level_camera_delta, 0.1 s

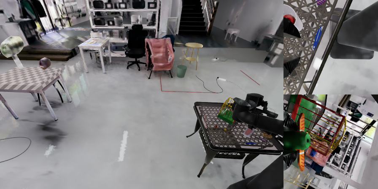R 1093 925 859, -45 -4 89, 80 -46 38, 35. L 951 892 740, 2 95 -31, -95 -8 -32, 38. Camera 1055, 0 59 81, 100 0 0

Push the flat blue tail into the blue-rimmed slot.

R500500500500500500465 L503507497503518500501
